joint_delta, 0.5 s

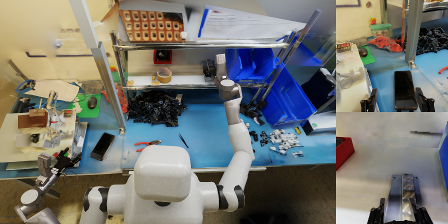R joints 58 34 -26 -77 46 51 -7, 720 -282 311, 92 14 -35, 15 -99 0, 45. L joints 50 16 -71 -122 -38 20 -66, 258 450 193, 90 -34 -27, -35 -94 -1, 70. Camera -140 -3 1133, 56 -2 -83, -2 -100 1

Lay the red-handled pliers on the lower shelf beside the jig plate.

R401619521314557519621501
